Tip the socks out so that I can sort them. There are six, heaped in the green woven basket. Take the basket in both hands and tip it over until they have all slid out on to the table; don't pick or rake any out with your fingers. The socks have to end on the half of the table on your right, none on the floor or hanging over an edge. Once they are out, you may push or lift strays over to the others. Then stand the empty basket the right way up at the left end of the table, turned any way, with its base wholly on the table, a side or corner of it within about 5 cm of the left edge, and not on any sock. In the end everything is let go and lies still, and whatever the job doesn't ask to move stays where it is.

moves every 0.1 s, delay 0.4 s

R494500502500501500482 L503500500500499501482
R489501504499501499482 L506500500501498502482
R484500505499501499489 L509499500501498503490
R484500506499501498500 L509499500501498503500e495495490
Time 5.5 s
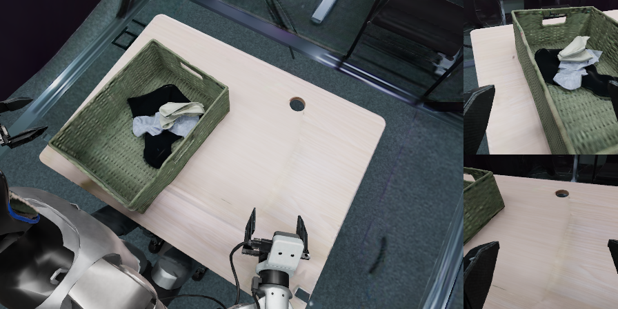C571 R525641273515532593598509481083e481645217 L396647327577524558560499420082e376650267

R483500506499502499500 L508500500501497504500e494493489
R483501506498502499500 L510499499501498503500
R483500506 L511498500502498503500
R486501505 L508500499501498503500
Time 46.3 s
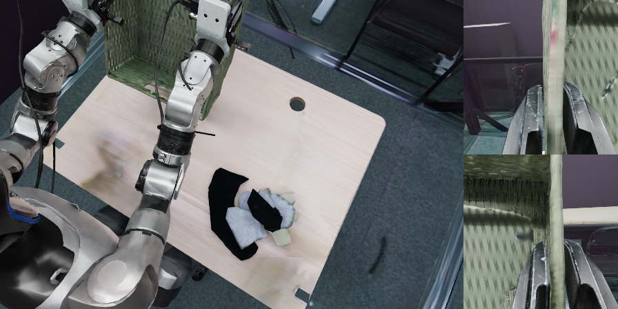C571 R506598365544486589590509457010e472624286 L445611388542487590591510459011e399634318

R482498507494499502492 L483496504497499503490
R483500506494499502492 L484498503496499503490
R483502504494499503492 L485500502496499503490
R483503503493499503492 L485501502495499503490
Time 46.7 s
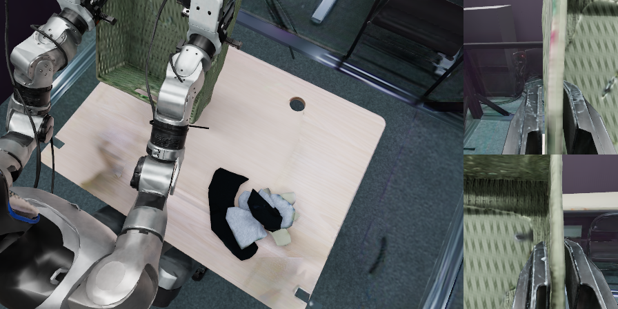C571 R502601367544496590589508456010e470622287 L441614388541497591591509459011e398633318

R484503503493499503492 L485502502495499503490
R483502504494498503492 L486500502496499503490
R483503503494498503492 L485501501496499503490
R484504502494499503492 L486503500496499503490
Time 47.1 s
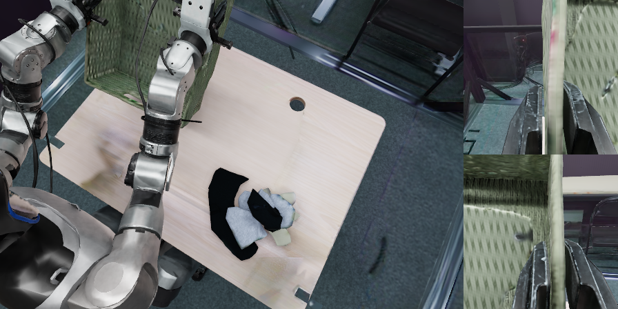C571 R498605369544507590589507456010e469620288 L436617388541508591591509459011e396631319

R483503501494499503492 L486503500496499503490
R484504501494499503492 L486504500495499503490
R483505501494498503492 L485504500495498503490
R485501501497498502492 L488502501497498502490
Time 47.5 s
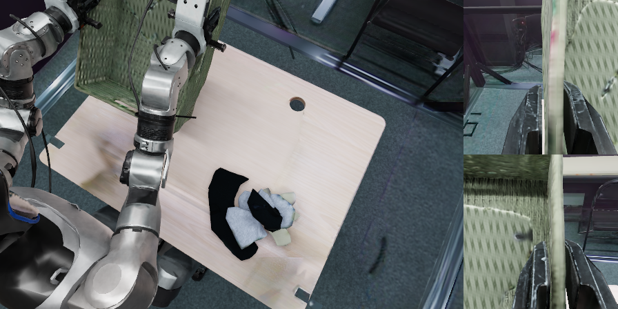C571 R495610369543519588589506456009e467618289 L432621387540519590590509458011e394629319

R485499501497498502492 L488501501498499502490
R484500501497498502492 L487501501497499502490
R483503500495498502492 L485504500496498503490
R484505499495498502492 L486507499495498503490
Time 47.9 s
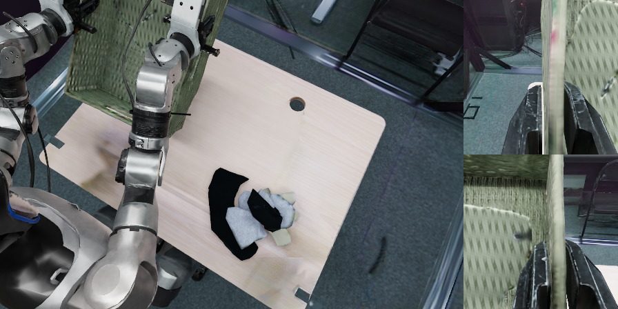C571 R492615369542530586589504455009e466616289 L429625385539529587590508457011e392628320

R483504500495498502492 L486506499495498503490
R484502501496498502492 L487505500496498502490
R484502500496498502492 L487506499496498502490
R484503499496498502492 L487506499496498503490e488493498
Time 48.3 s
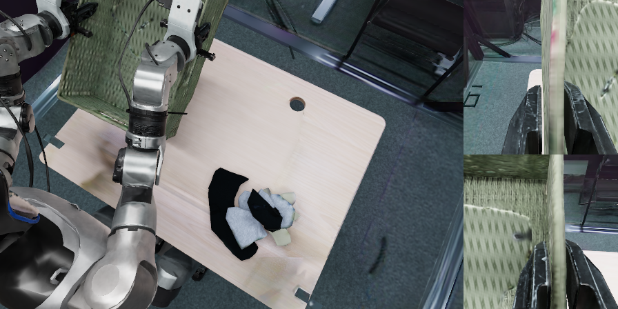C571 R489619368541537583589504455009e465616289 L426628383538537585590508456011e391627320

R484504498495498502492 L486507498495499503490e486492497
R484505498495498502492 L488509498494499503490
R485506498494498502492 L488510498494499502490
R484507498494498503492 L487511498494498503490
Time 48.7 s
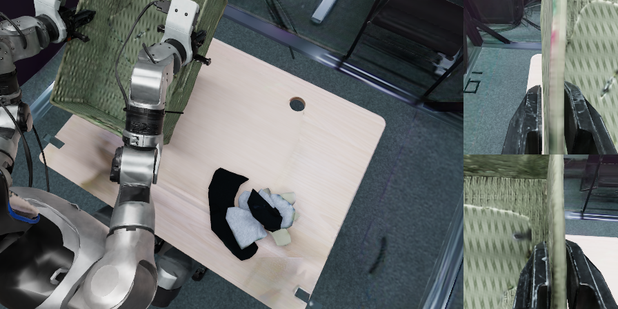C571 R487623367539545580589503455009e464615289 L423631381536544582590507456011e390626319

R484506499495498502492 L486510497495498503490
R485506498495498503492 L486510497495498503490e486493496
R484506498495498502492 L486510497495498503490e485492495
R485505497495498502492 L488509497494498502490
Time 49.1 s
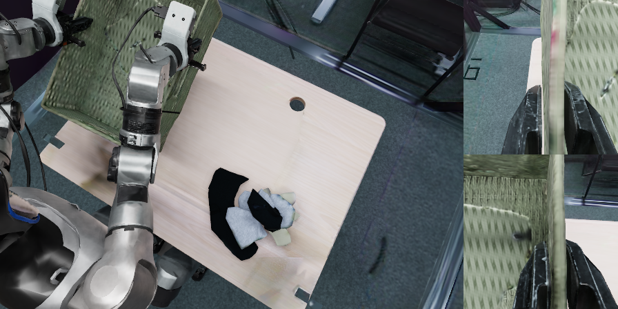C571 R484628365537553576589502455009e463614289 L420635379534552578590507456011e387624319

R488506496495498502492 L491512496494499502490
R485506497495498502492 L488512496494498502490
R486502499497498501492 L488509498496498502490
R486504498497498501492 L488509497495498502490e487492495
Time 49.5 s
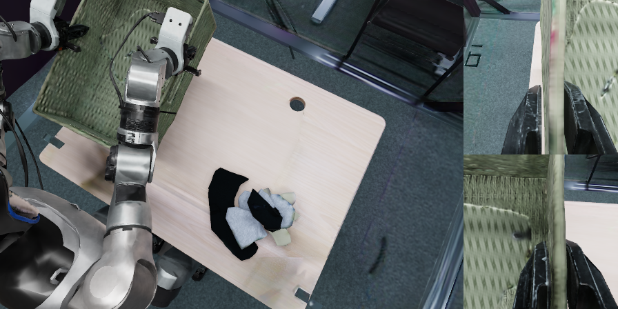C571 R481633363534561571590502456009e462614290 L416639376531559574589507456011e384623318

R486503498497497501493 L488510497495498501490e485491494
R487505497496497501492 L490513495494498501490
R489507496496498501492 L491514495494498501490
R488508497496498502492 L489513495495497502490
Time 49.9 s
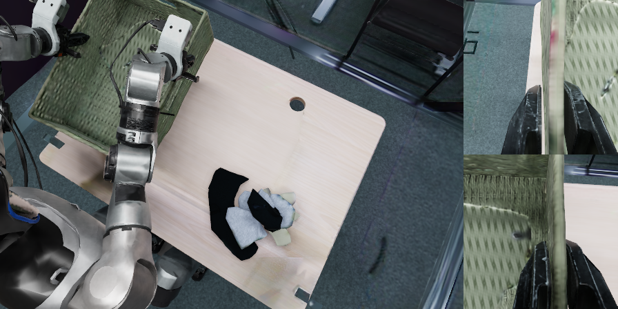C571 R479638361532567566589501455009e461614290 L414642373530565569589507455011e383623318

R486509496496498502492 L488514494494497502490e489493494
R486509496496498502492 L488513494494497502490e487491493
R488504498498498501492 L491511496495498501490
R491505499498498500492 L493513497496498500490
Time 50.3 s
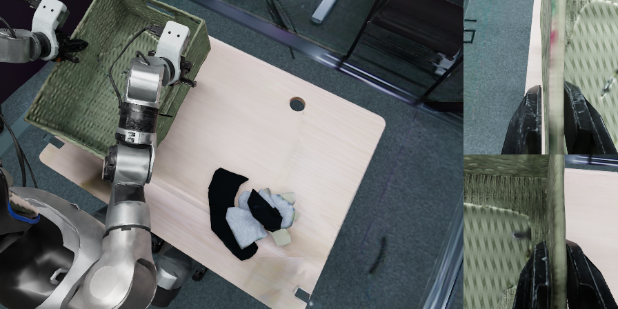C571 R477642359531572562590500456009e461614289 L412646371528570565589506455011e380621316

R491507500499497500492 L492514497497497500490
R490509500499497501492 L492515497497497501490
R492508500499497500492 L493514498498497501490e492497494
R493506501500497500492 L494513498498497500490e491495494
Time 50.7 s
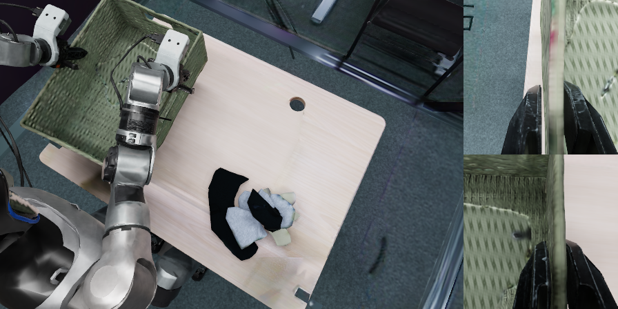C571 R475647357528577557590499456009e461615289 L410650368526575561589505456011e378620315

R493508500499497500492 L494515497497497500490
R493508500 L494516497497497500490
R492507501500497500492 L493514498498497501490
R493502503 L494509500
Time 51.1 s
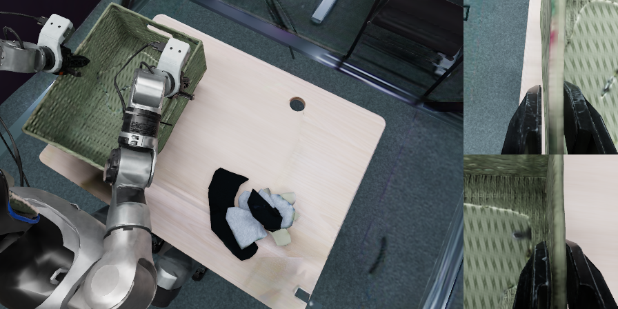C571 R475653355526580554590499457009e461617289 L409655365524578558590505456011e376621314

R493500504 L494508502
R494502505502498498492 L494510503
R493504505 L494512503
R493503506502498499492 L495511504
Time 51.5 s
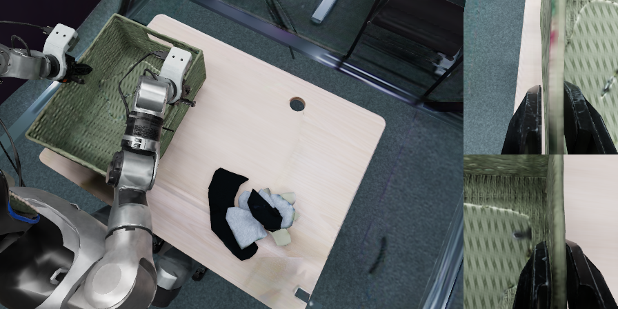C571 R474658353525582552591499458009e461619288 L409660363523580555590505457011e375622312

R494501505502498499492 L495510504
R494501505502498499493 L496509503500498499490
R493500505503498499492 L495508503
R493499506503498499493 L495507504
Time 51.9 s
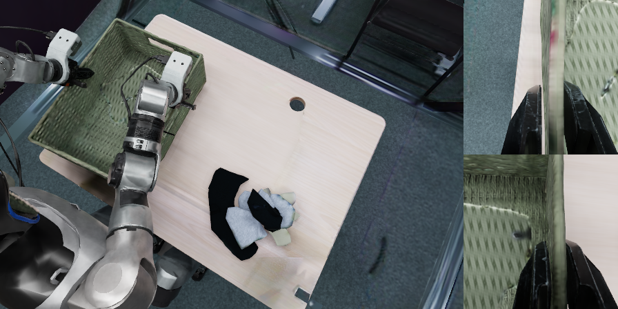C571 R474662353525582551591499458009e461620288 L409663362522581555590504457011e375623312

R494498506503498499493 L494507504
R493497506502497499492 L494506504
R493498506502497499492 L494507503
R493498506502498499492 L494506503
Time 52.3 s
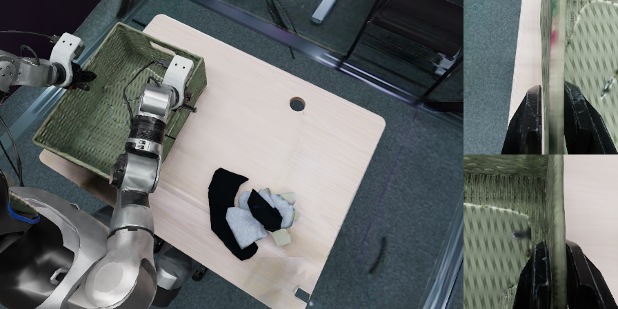C571 R474665353525583550591499458009e462621287 L409666362522581555590504457011e375625311

R493497506503498499492 L494506503
R493497505502498499492 L494506503
R493499505502498499492 L495507503
R493501504 L495508502
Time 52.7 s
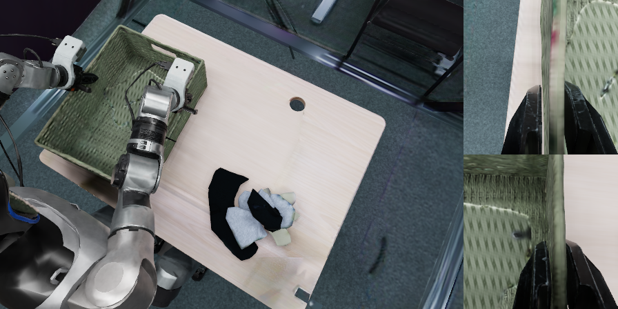C571 R474667353525583550591499458009e462621287 L409669362522581554590504457011e375626311

R493502504 L495508502
R493503503 L495509501
R494505502 L495509501
R493504501 L495508500
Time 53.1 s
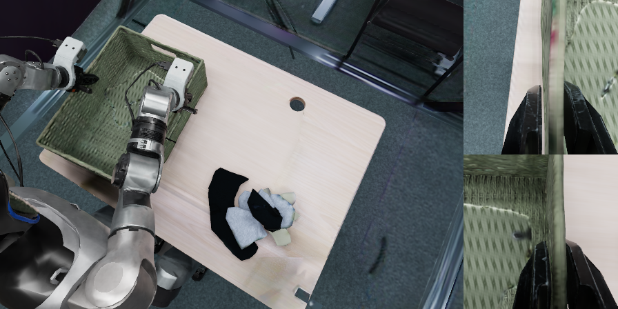C571 R474667353526582551591498458009e463621288 L409670363522580555591504458011e375626310

R492504501 L495507500
R493504500 L495506500
R493504499 L495506499
R493504500 L495505499
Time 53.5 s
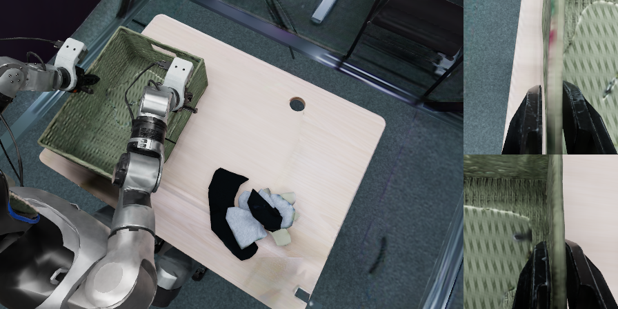C571 R475668354527581552591497458009e463621288 L409671363522580556591504458011e375627310

R493504500 L495505500
R492504499 L495505500
R493504499 L495503500
R493503499 L496502500
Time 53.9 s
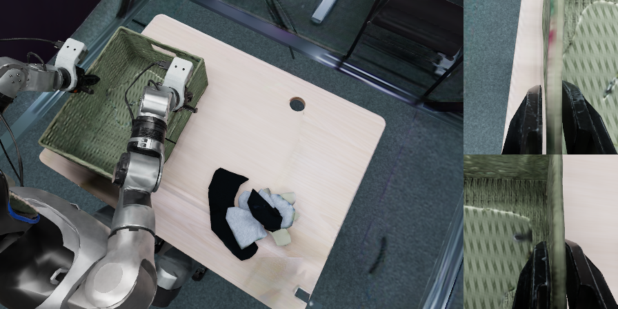C571 R475668354527581553591497459009e463620288 L409671363522580556591504458011e375627310

R493504499 L496503499
R493504499 L496503500
R493504499 L496502500
R493504499 L496503499
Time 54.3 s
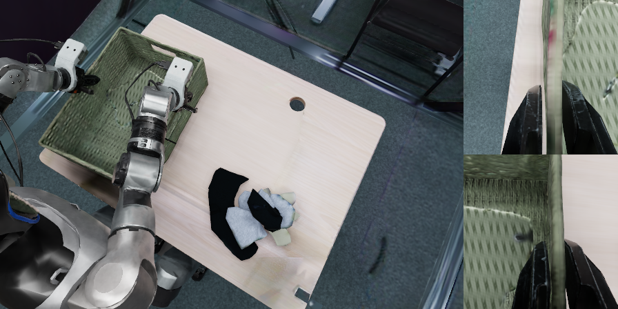C571 R474668354526581553591498459010e463621288 L409672363523580556591503458011e375627310

R493504499 L496503500
R493504499 L496502500
R493504499 L496502500
R493504499 L496503499
R493504499499499501540 L496503500499499502540
R493504499499499501540 L496502500499499502540
R492505498498498501540 L496503499499499502540
R490504497498498502527 L497502499499499501525
R491504497498498502514 L497502500499499501511
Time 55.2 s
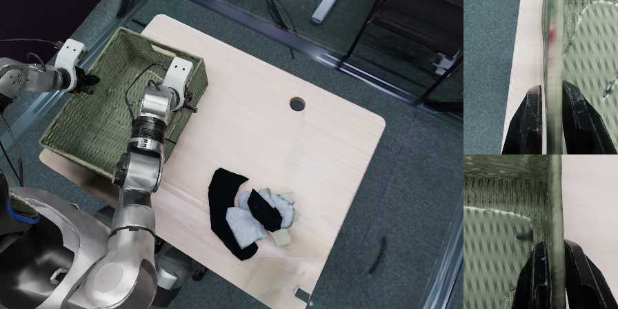C571 R475667355526580553591498458013e463621288 L409672363524580555591502458015e375627310

R491504497498498502505 L497502500
R491505497 L498502499
R491504497 L498502499
R491504497 L498501499
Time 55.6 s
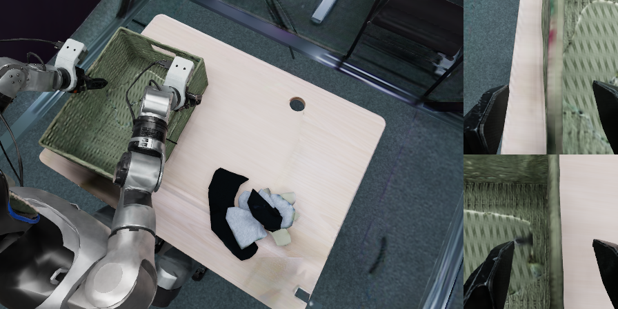C571 R475667355526580554591499458061e464620288 L409672363523580555591502458062e375627310

R492503498 L498500499
R493501499 L498499499
R494495500500499500500 L498493498502500500500
R495490501502499500500 L498488496505500499500
R497485503503499499500 L500483496507500497500
R499479506505498498500 L504478498509501494500
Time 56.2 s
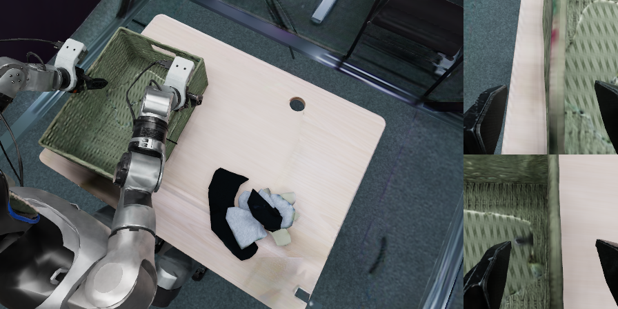C571 R475667355526580554591499458064e463621288 L409672363523580555591503458063e374627310

R502474510507499497500 L506472501511501493500
R501478509506499497500 L506474504510500494500
R501479507505499497500 L506475503509500494500
R501477508506499497500 L504475503510500494500
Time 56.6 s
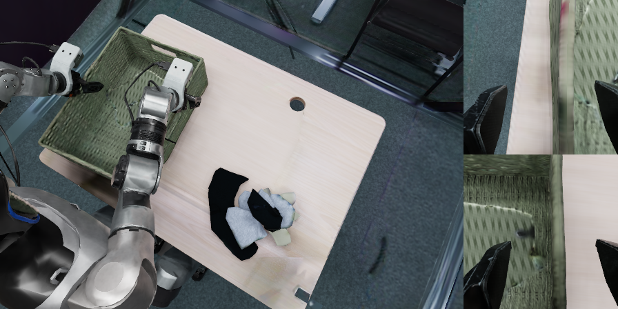C571 R474667354525581553591499459064e462622287 L406671361521580557591505459063e372627307

R502473509507499496500 L503474501510501494500
R503473508507499496500 L504470502512501493500
R502474507507499496500 L503471501511501494500
R504475506506499497500 L503472500511500494500
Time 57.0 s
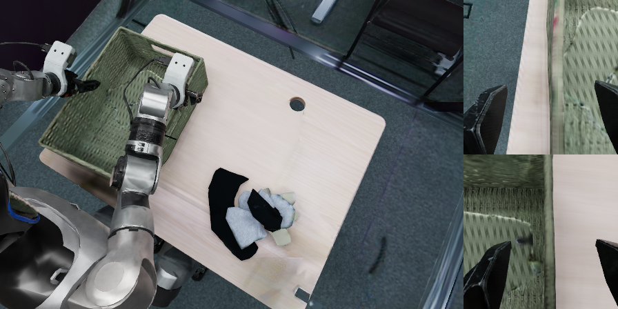C571 R475662355526579555591499458064e461622287 L406667360524574563591505460063e369626304

R506476504506499497500 L503472500511500493500
R508477503506498497500 L502474499511500493500
R510474503507499496500 L501474499512501494500
R510475503506499496500 L501473500512501494500
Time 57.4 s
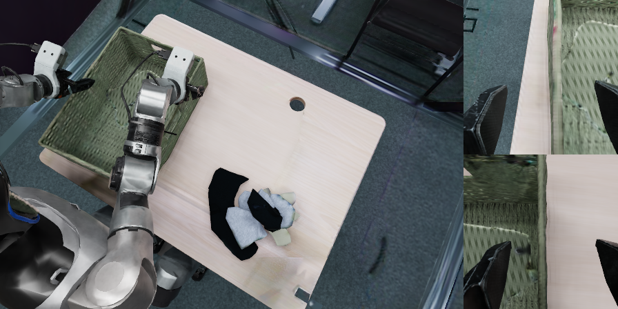C571 R477657356528576559591499458064e461622287 L405662359527567569591505460063e365626300

R506479503505499497500 L501477502510500496500
R503485503504500498500 L502484503507500497500
R499489504503499498500 L502489503504500498500
R499490504503499498500 L501492503503500498500
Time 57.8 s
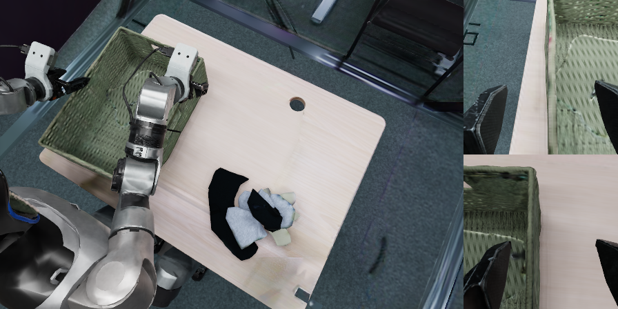C571 R480652355528573562591500459064e461623287 L405657357530560575592504460063e363627296

R498491504503499498500 L502492503503500498500
R499490504503499498500 L502493503
R499492504 L501495502
R498494503 L501496501
